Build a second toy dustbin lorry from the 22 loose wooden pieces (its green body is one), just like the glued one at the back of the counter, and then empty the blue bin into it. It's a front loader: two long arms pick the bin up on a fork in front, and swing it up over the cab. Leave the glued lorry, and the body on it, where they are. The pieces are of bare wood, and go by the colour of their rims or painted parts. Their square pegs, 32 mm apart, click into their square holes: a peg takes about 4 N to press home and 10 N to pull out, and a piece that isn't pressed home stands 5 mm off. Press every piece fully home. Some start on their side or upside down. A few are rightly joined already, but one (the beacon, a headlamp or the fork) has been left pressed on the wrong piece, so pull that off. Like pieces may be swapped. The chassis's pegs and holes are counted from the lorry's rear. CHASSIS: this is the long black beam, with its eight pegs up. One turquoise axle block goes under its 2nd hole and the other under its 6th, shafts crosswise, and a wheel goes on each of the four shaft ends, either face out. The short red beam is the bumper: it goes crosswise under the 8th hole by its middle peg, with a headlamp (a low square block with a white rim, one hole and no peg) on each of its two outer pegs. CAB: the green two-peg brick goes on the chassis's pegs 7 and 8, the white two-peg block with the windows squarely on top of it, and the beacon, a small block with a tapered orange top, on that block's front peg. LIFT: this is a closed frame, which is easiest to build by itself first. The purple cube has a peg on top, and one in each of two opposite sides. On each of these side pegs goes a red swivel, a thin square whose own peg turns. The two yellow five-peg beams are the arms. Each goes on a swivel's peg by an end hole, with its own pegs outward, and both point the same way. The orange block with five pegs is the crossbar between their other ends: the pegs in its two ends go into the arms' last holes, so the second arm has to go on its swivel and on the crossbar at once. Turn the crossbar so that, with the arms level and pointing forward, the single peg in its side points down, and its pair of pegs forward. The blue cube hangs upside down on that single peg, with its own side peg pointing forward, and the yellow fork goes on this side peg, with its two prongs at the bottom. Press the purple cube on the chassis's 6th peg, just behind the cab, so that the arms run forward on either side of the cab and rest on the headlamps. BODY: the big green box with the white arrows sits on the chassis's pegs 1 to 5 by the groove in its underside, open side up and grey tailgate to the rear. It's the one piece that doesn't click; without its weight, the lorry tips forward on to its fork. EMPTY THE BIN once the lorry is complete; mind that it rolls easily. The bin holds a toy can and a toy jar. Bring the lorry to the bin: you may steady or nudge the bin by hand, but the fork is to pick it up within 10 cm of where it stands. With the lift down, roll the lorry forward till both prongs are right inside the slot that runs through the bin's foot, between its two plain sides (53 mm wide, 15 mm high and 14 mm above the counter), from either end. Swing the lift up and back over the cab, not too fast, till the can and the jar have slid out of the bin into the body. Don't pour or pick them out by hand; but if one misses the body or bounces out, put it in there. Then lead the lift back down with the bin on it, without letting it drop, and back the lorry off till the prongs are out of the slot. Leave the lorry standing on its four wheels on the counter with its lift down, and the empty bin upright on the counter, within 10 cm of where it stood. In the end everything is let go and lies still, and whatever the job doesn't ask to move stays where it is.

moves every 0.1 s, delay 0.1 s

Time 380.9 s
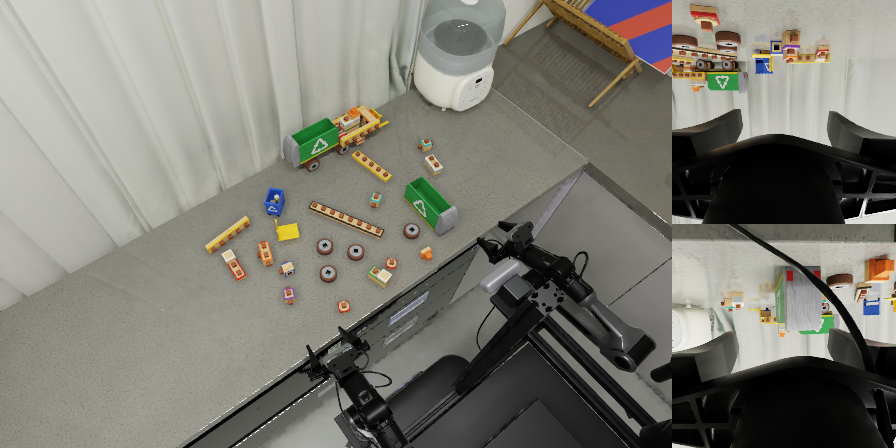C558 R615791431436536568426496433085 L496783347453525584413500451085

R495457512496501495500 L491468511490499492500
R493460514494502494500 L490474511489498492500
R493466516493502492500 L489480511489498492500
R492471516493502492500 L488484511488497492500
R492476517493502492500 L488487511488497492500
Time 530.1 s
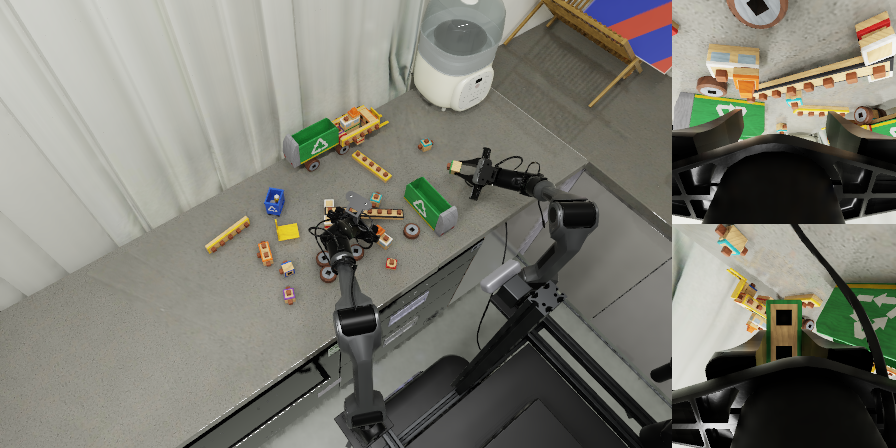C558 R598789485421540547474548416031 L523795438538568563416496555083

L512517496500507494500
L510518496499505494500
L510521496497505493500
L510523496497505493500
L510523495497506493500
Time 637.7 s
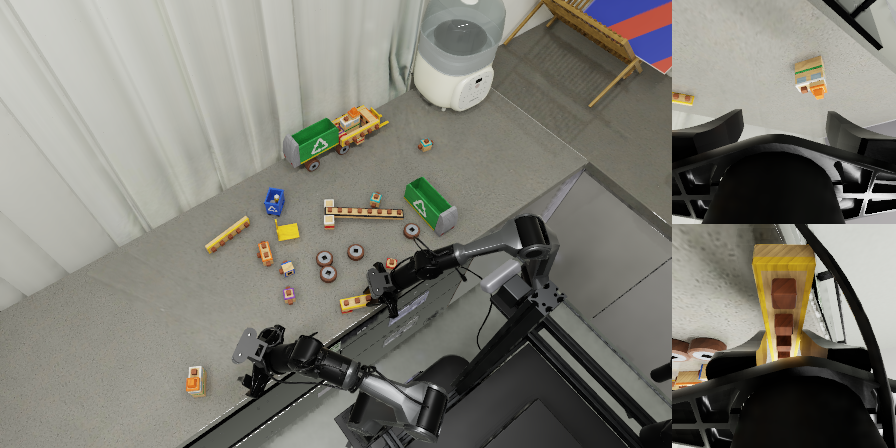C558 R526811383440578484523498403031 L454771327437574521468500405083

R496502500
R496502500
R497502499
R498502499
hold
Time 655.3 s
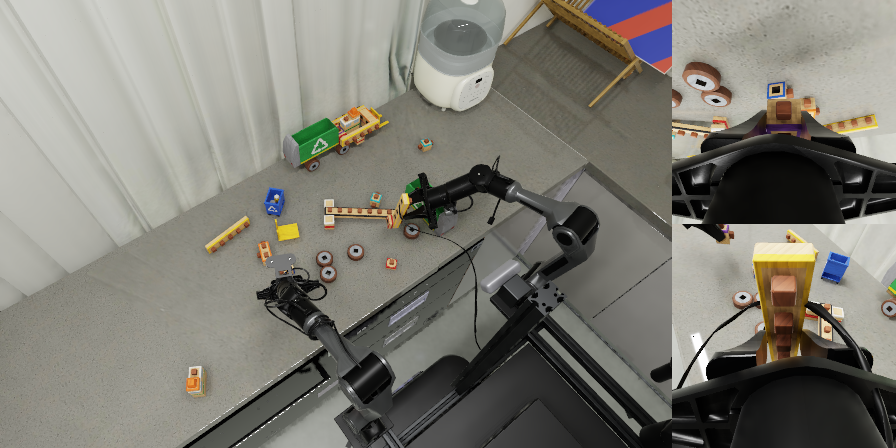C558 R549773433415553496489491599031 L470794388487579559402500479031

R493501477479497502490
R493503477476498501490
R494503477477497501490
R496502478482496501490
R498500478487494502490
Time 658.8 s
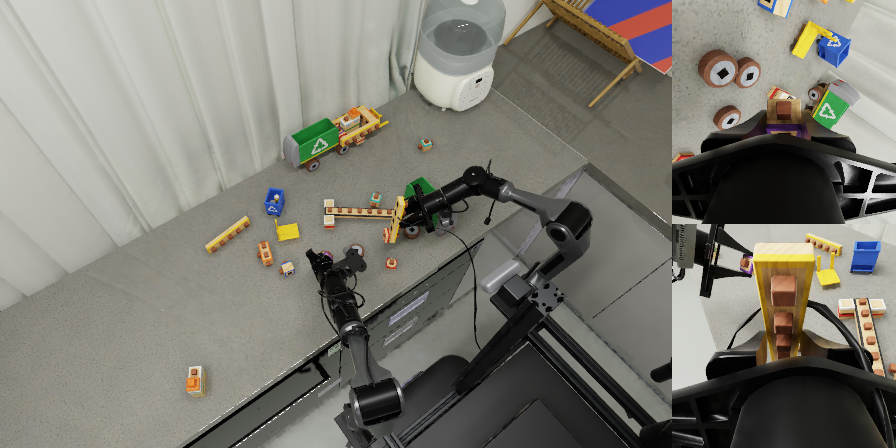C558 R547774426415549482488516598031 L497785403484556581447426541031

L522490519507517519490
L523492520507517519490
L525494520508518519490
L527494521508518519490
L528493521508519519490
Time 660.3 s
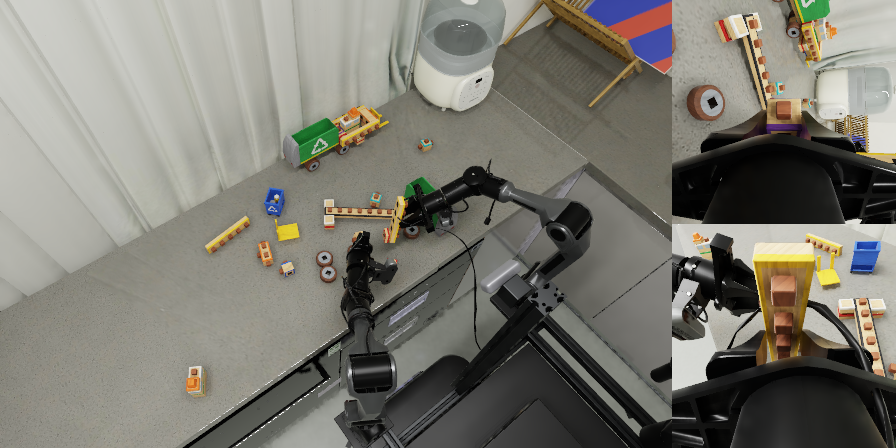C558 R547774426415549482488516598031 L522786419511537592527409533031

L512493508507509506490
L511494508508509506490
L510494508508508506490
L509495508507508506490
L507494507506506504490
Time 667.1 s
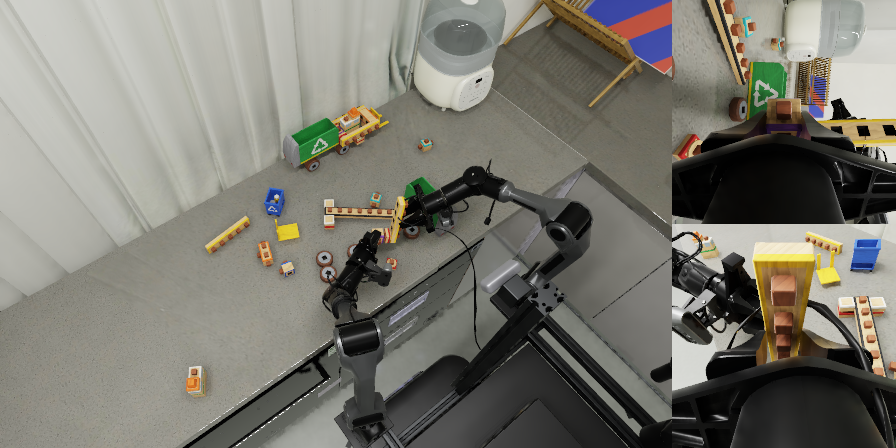C558 R547774427415550482489516598031 L534788423550517585508401515031

L500498501
L500498501
L500498501
L500498500
L500498500
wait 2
R497496499499501501490 L507499498499502500490
R495492499498501503490 L513499497496504500490
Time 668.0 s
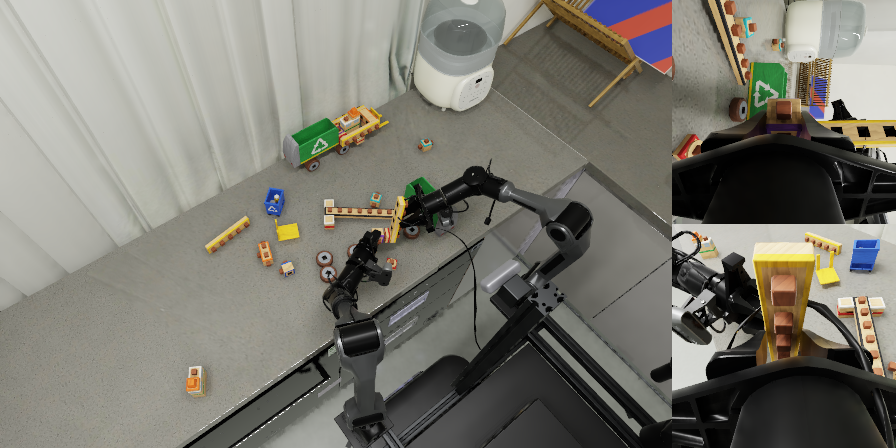C558 R547774427415550482489516598031 L534788423550518585508402516031

R494489501498502504490 L517499495494505500490
R492487501497503505490 L520499494493507500490
R493489501498503504490 L518501494499504501490
R494490501498502503490 L516502494505501502490
R495491501498502503490 L516503494509506504490
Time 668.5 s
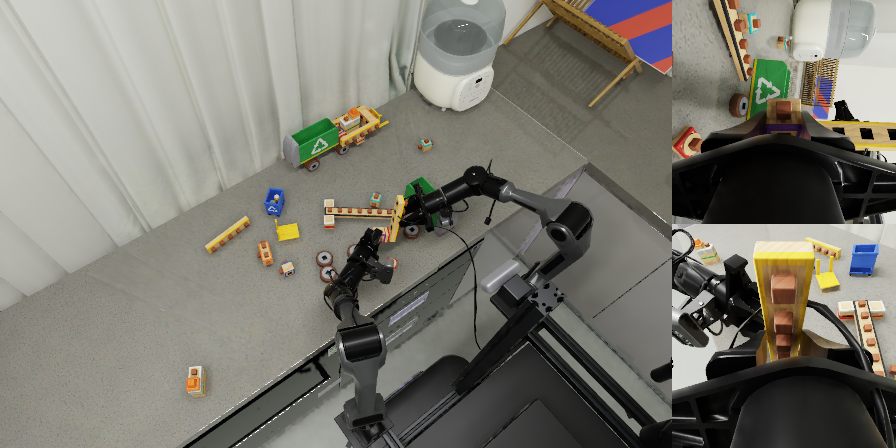C558 R546773427414548482489517598031 L534786423549521585508402520031

R495492500498501503490 L516504493510512504490
R495492500498502503490 L517506493511512499490
R495492501498502503490 L517508493512510495490
R496494501 L518507493505507499490
R497494499 L518505492497504501490
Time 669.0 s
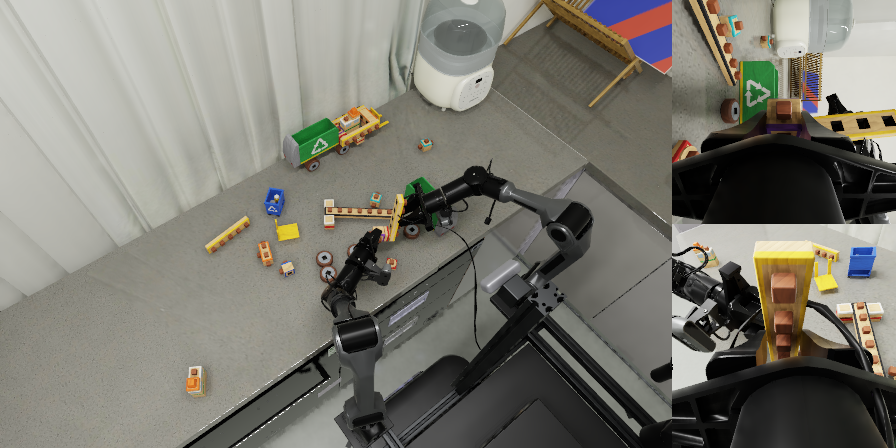C558 R546772427413547483490518598031 L534786423552510585509401506031

R497494499 L518506492492504501490
R497495499 L518507492490504501490
R500500499500499499490 L512507495494503500490
R503505499502498498490 L507507498497501500490
R503505500502499498490 L507507499
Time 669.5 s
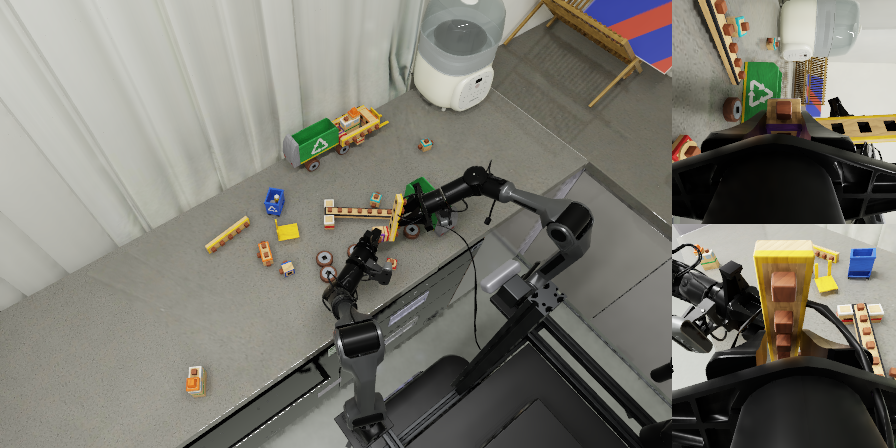C558 R546772427413547483490518598031 L534786423551515585508401513031

R504508500502498496490 L503507500498500501490
R506510500503498496490 L500506501497498500490
R507511500503498495490 L497506502496497499490
R507512500503498495490 L494505502496496499490
R508513500503497494490 L491504503496495499490
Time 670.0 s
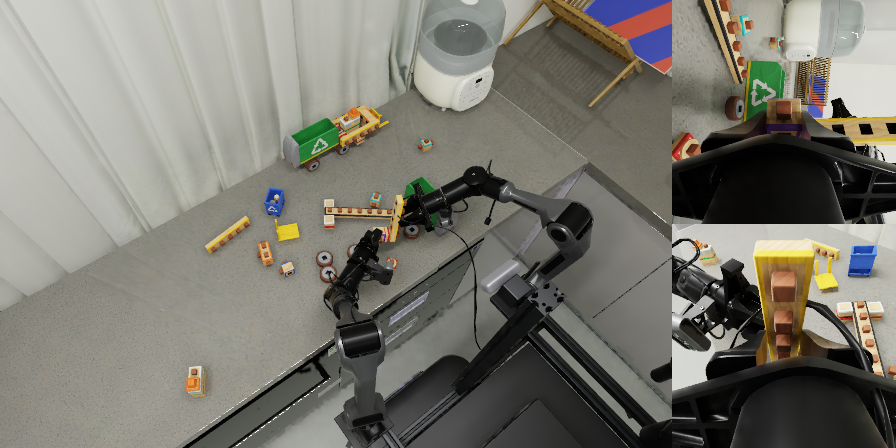C558 R546773427414548483490517598031 L534787423550518585507402516031

R509514500503497494490 L487503504496494500490
R508513499503497494490 L487503504497495500490
R508513498502497495490 L487502504503494501490
R508512498502497495490 L487501503509493502490
R508513498502497495490 L487501503506495501490
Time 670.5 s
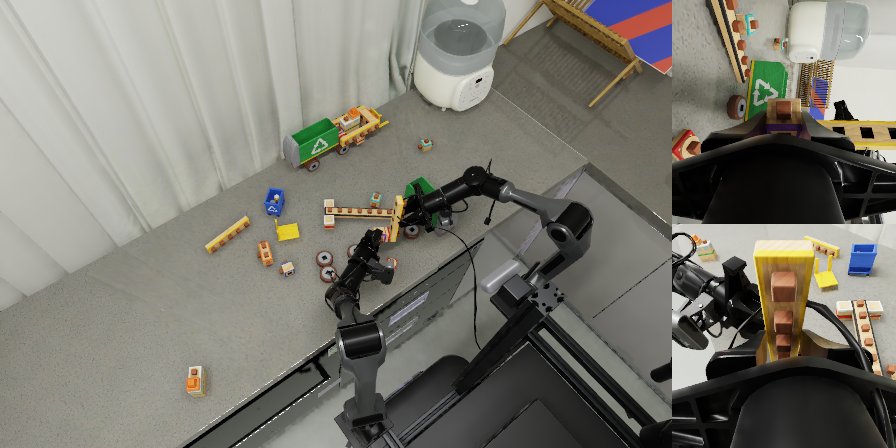C558 R546773427414549483489515598031 L535787423548517586507402516031

R508513498501497495490 L487501503500497500490
R508513498501497495490 L488502503497498499490
R507511498501498495490 L489501503498498499490
R506509499500499496490 L487499504500497500490
R504508500 L486498505501496500490
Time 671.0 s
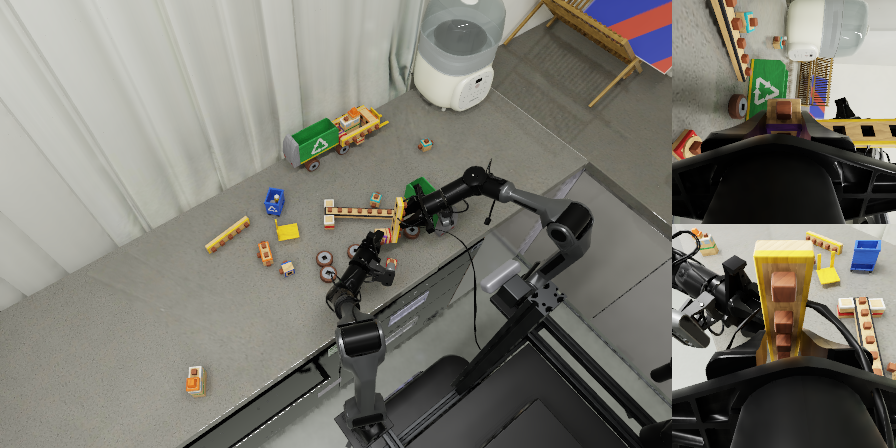C558 R547774426416551482488515598031 L536788422550518585507402517031

R504507501 L485497505502495500490
R503507501 L485497505502495500490
R503506501 L485497505502495500490
R502505500 L486497504501496499490
R502504500 L487497504501496499490
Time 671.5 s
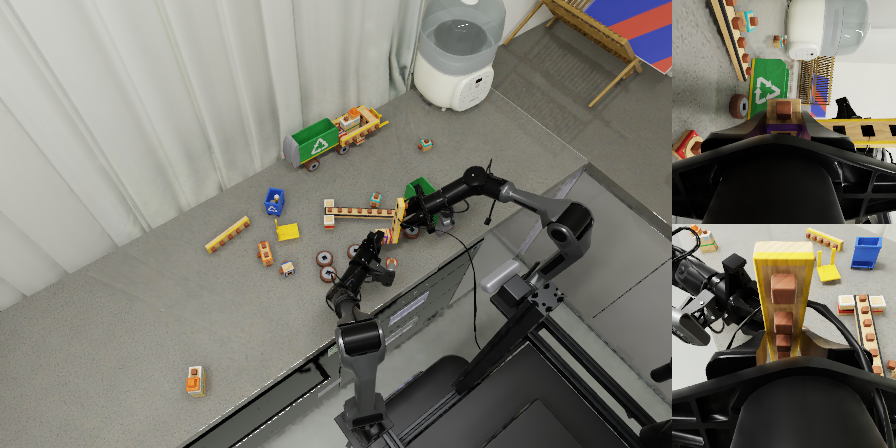C558 R547774426416552482488514598031 L536788423550518585509402516031

R502504500 L488497503500496499490
R501504500 L490498503500496499490
R501504499 L490499503500496499490
R501504499 L492499502500497499490
R501504499 L493499502499497499490
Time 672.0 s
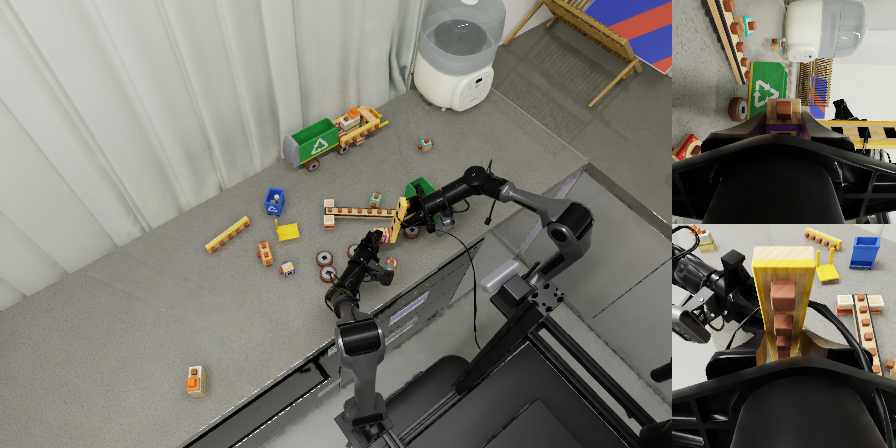C558 R548774427416552483488514598031 L534788423549517585509402515031

R501503498 L494499501
R501503498 L495499501
R501503498 L495499502
R501503498 L494499501
R501503498 L494499501
R501503498 L495499501
R501503498 L495499501
R501503498 L494499501
R501503498 L494499501
R501503498 L495499501
R501503498 L495499502499498498522
R501503498 L494499501499498498522
R500502498 L495499501499498498517
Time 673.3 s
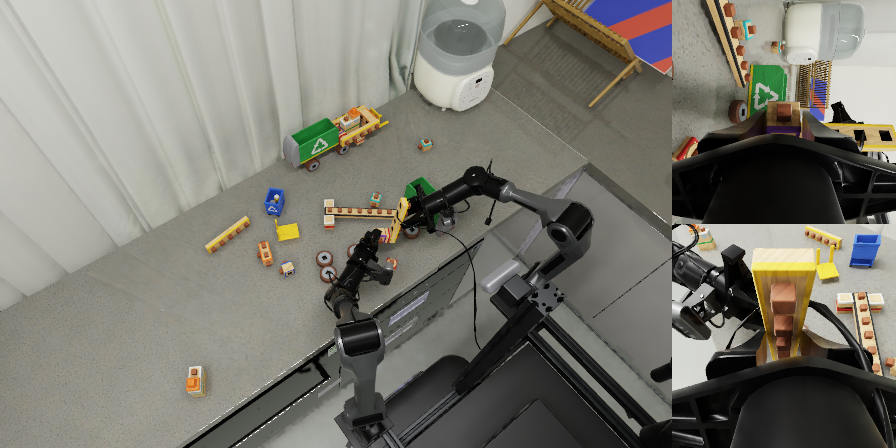C558 R550778426419555482488514598031 L527787425542517589505401516050

R495494499 L513501497500504500500
R493490501500501504490 L522503495500507501500
R493490501500501504490 L519503495500506501500
R494491501500501503490 L514503496500505501500
R495493502 L509502496500503501500
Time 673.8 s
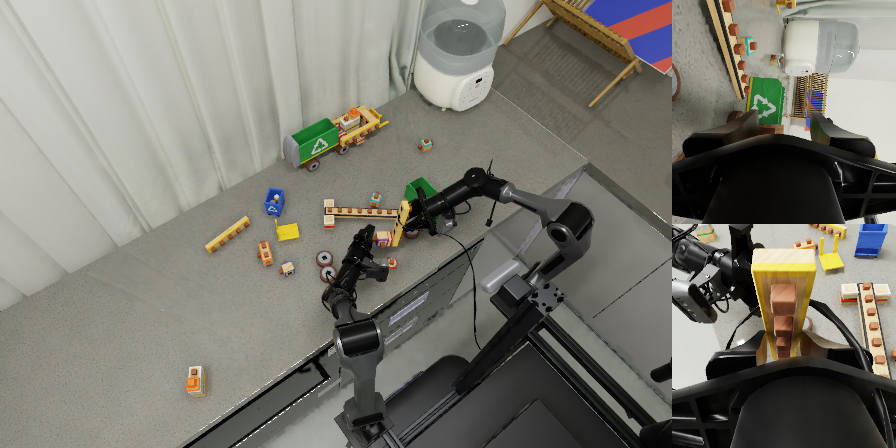C558 R549777426418554481487515598031 L530787425544517588505401516051

R496495502 L506502497
R497495503 L506502497
R498496503 L506503497
R498496503 L505502497
R498496502 L505502498
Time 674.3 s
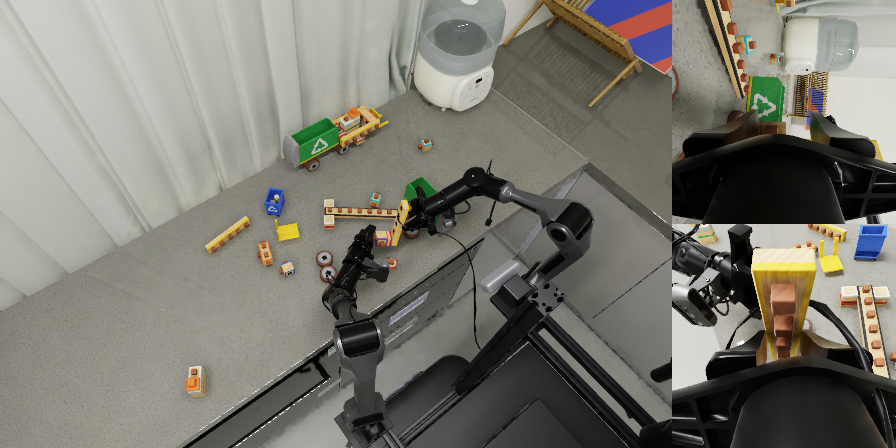C558 R549777426418554481487515598031 L529787425544517588506401515051

R498497502 L505502498
R499497501 L505502498
R499497501 L504502499
R499498501 L504501499
L504501500
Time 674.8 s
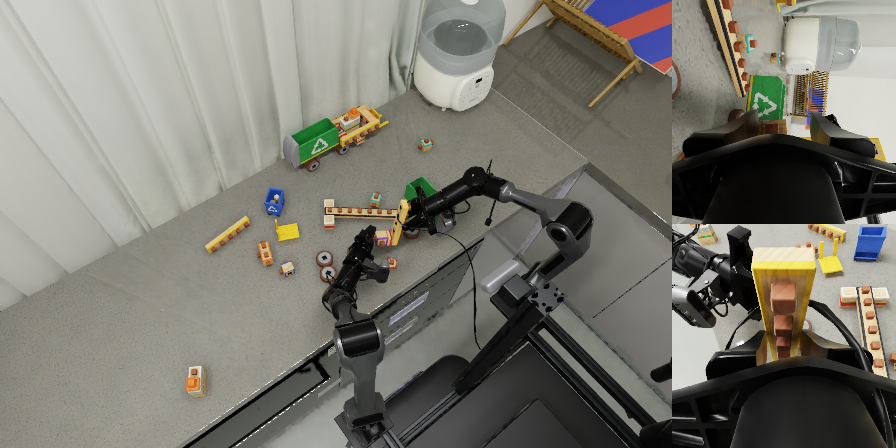C558 R549777426418554481487515598031 L530787424544517588506401515051

L503501500
L503500500
L502500500
hold
L495499490499501500511
L489497480499501500511
L480493471500499500506
R503505497 L465487470502493501500
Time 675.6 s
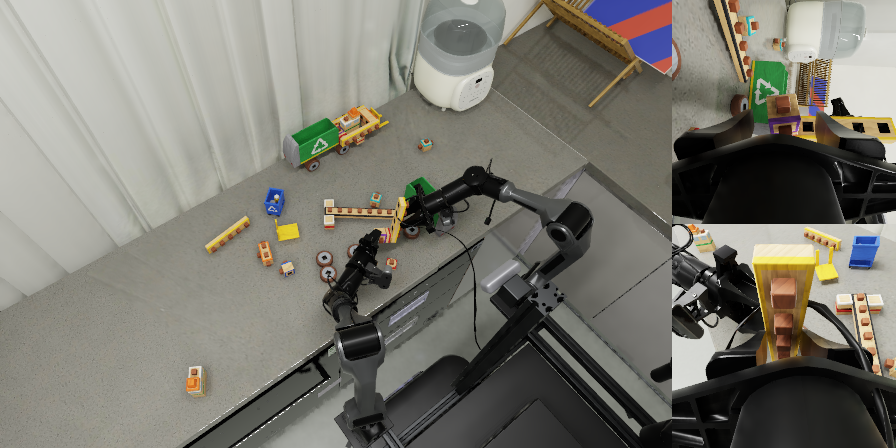C558 R547774428416551484489514598031 L534787417552518584507402516062

R505508494499497497490 L461487482502490501500
R505508495499497497490 L454489490501485499500
R505507495499498497490 L446492494500481497500
R504506497 L447495496499481497500
R502505498 L454497500496481491500
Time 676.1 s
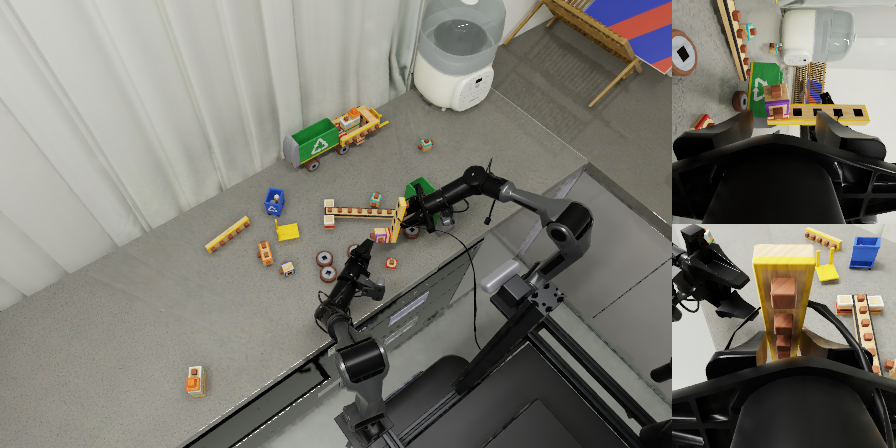C558 R548775427417553482488514598031 L524783409544516588506401515062

R501503498 L460498503493480485500
L462501505491479481500
L461502505490478480500
L462503505491478479500
L462504504491478479500
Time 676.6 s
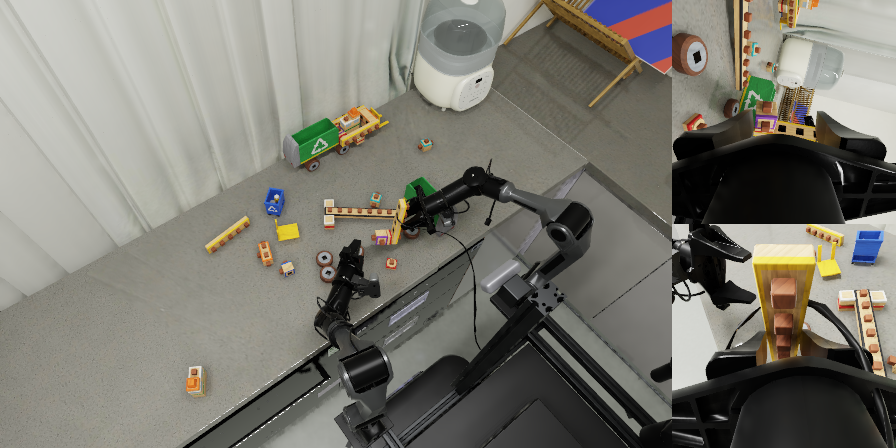C558 R548776426417553482488515598031 L519782409534515593481405523062

L463504503491479479500
L463504503492479479500
L463504503492480478500
L463504502493480478500
L464504502493480478500
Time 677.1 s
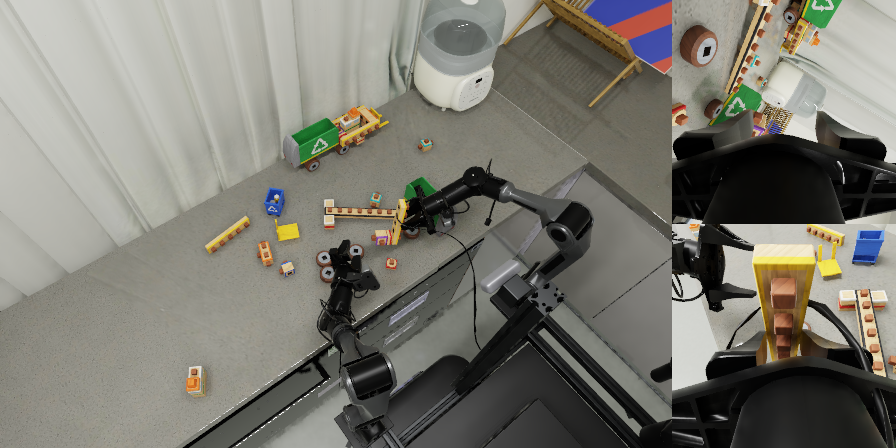C558 R548776426417553482488515598031 L514782409521516596450417525062

L465505501493480478500
L465505501493481478500
L465505500494481478500
L465505500494481478500
L466504500495481478500
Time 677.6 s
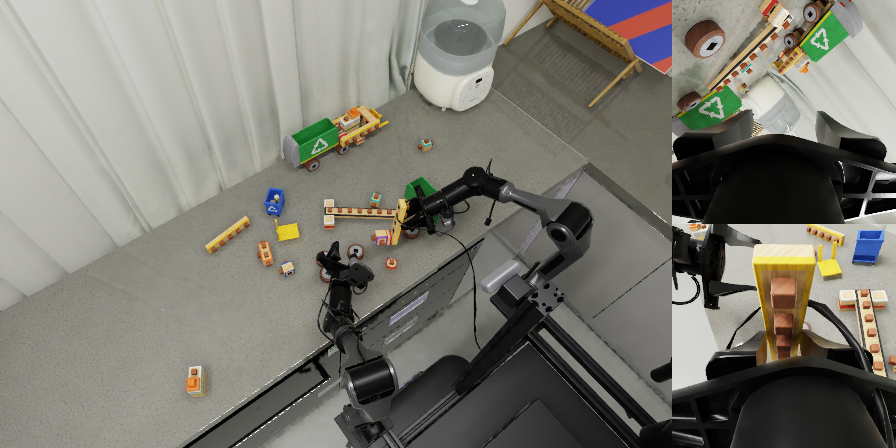C558 R548776426417553482488515598031 L509783409510519598424438519062

L466504500495481478500
L467503500496482478500
L467502500497482478500
L467500500498482478500
L468499501498483479500
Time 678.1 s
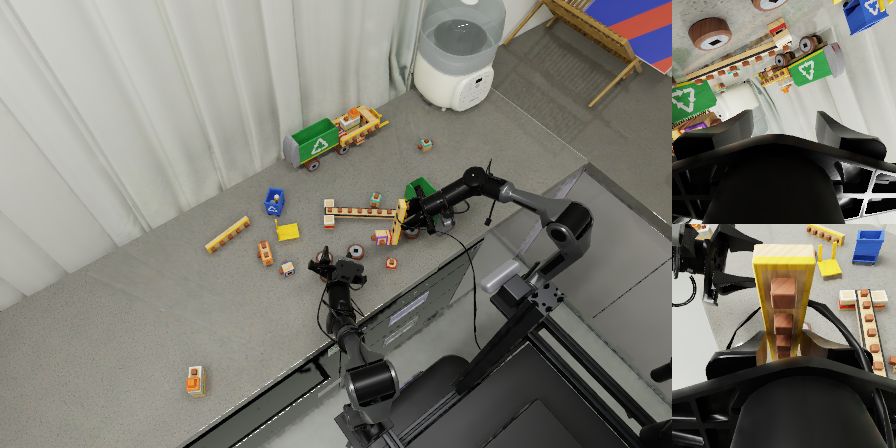C558 R548776426417553482488515598031 L503786408498523597406466506062

L468498501498483479500
L469499501498483479500
L469499501499483479500
L470499500499483479500
L471499500499484480500
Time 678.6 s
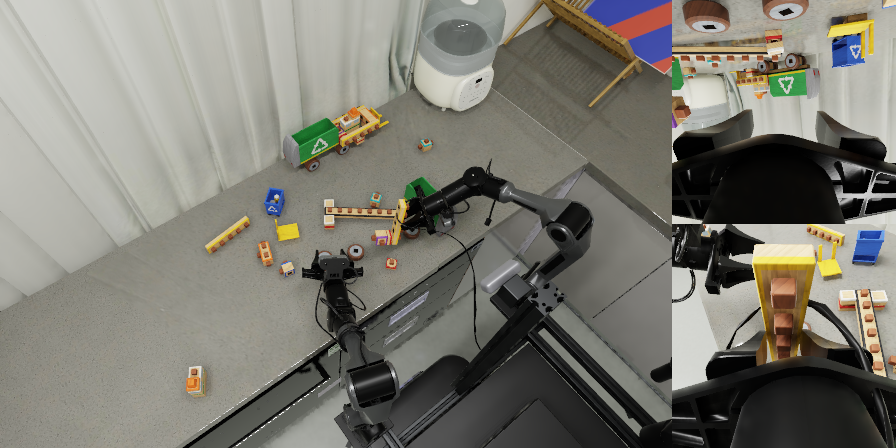C558 R548776426417553482488515598031 L498786408488526596401496489062

L471500500499484480500
L471500500500484480500
L472500500500484480500
L472501500500484480500
L473502500500485481500
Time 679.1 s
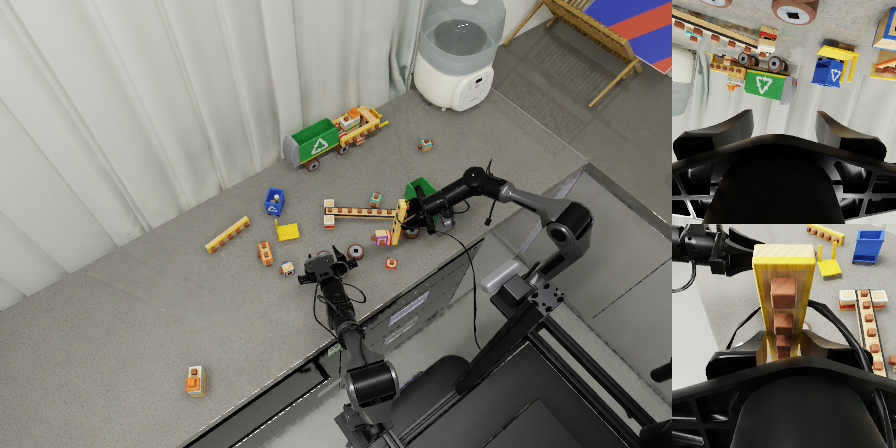C558 R548776426417553482488515598031 L493787408480529594408526472062

L474503499499486482500
L476503499499488486500
L475503499499488487500
L474503499499488486500
L475502499499489488500
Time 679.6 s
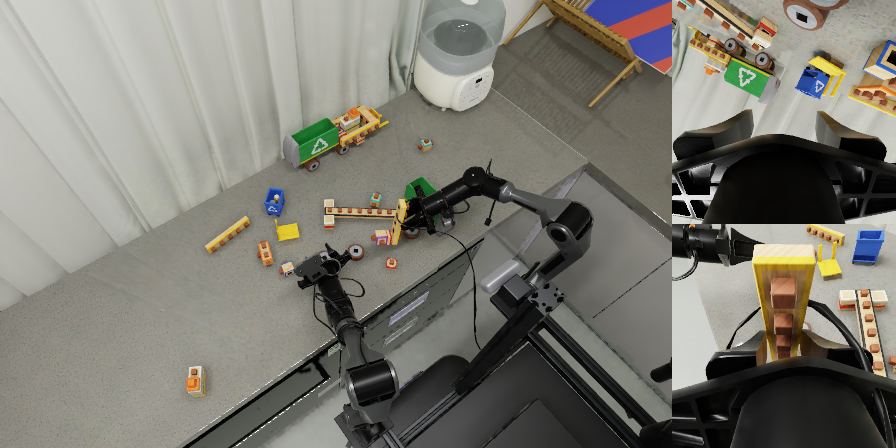C558 R548776426417553482488515598031 L490788408474533591423549460062

L478502499498492493500
L481501498497494498500
L482501498497496501500
L483501498497496502500
L483500499497497502500
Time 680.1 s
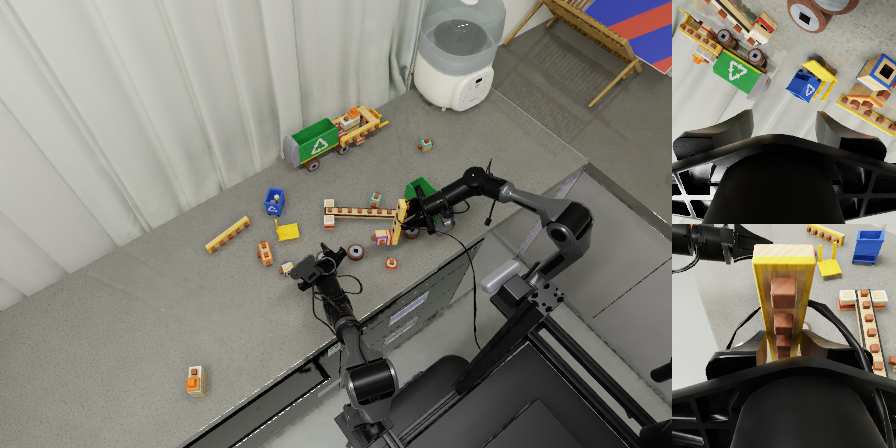C558 R548776426417553482488515598031 L488788408472534590427554457062

L483500499497497503500
L487500499498498502500
L493501499
L497500500
hold
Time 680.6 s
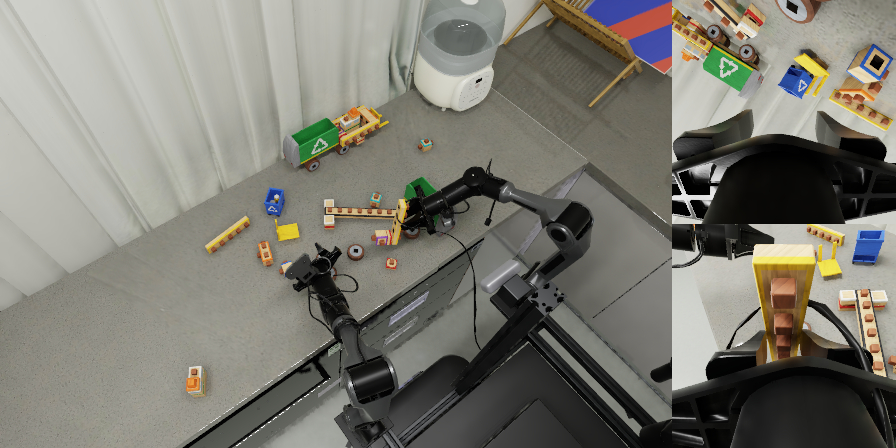C558 R548776426417553482488515598031 L485788408470536588428552454062

hold
L496501500501496494500
L493502500502492487500
L490503500503489481500
L489504499504487478500
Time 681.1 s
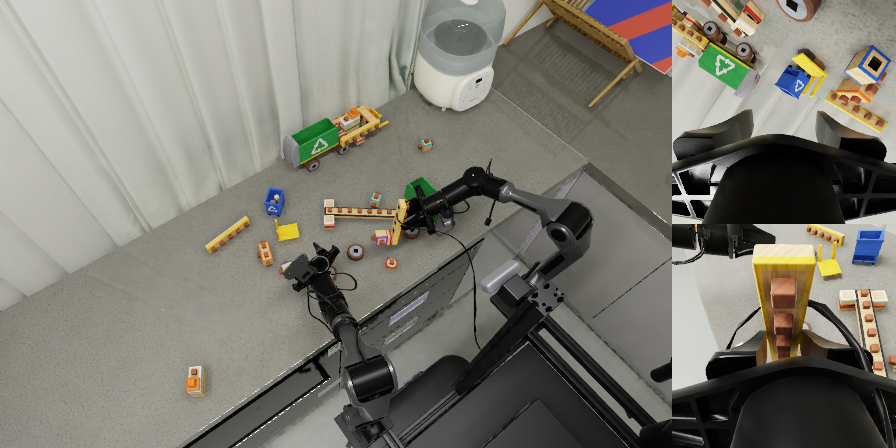C558 R548776426417553482488515598031 L483788408468537587435558451062

L489504499504487477500
L490504499504487477500
L490504499505486477500
L491504499505486477500
L491504499505486477500
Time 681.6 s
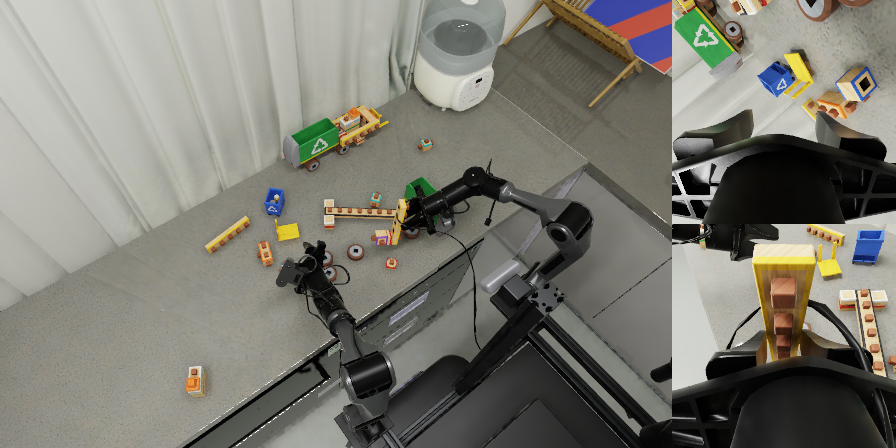C558 R548776426417553482488515598031 L479790408463543583465576445062

L491504499505487477500
L491504499505487477500
L492504499505487477500
L492504499505487477500
L492504498505487477500
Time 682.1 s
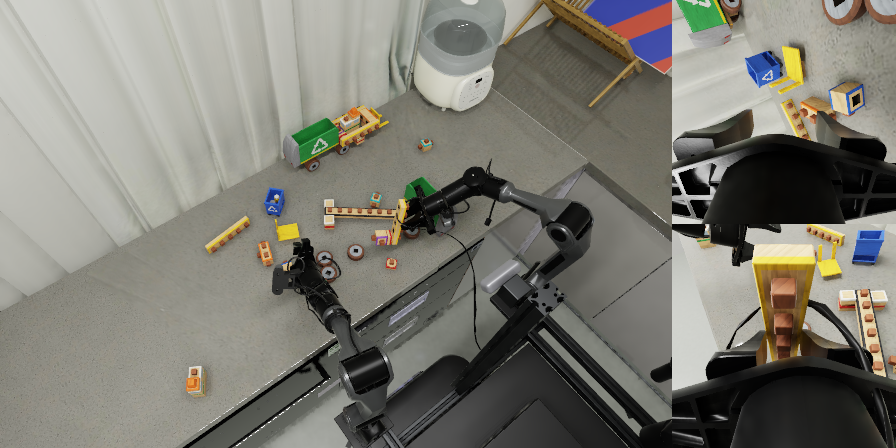C558 R548776426417553482488515598031 L474791408461548579498585447062

L493505498505487477500
L493505498505487477500
L494505499505487477500
L495505499506487477500
L496505499506487477500
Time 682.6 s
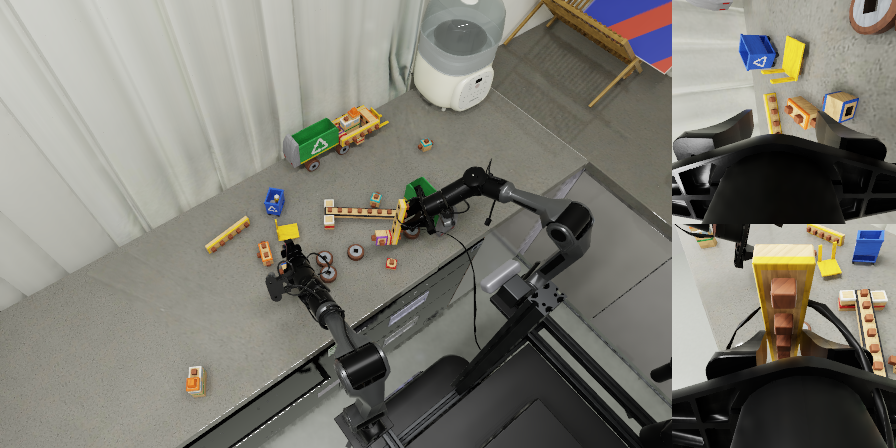C558 R548776426417553482488515598031 L470793408461554575534584458062

L496505498505487477500
L496505499505487476500
L497505499505487476500
L498505498505488477500
L499505498506488476500
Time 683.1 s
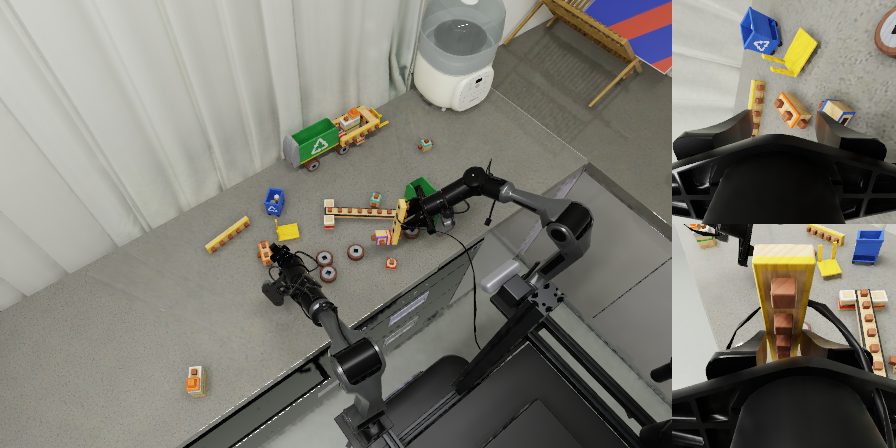C558 R548776426417553482488515598031 L466794408462558572560575472062

L499505499506488476500
L500505499506488475500
L501504499506488475500
L502504499506488474500
L503504500506488474500
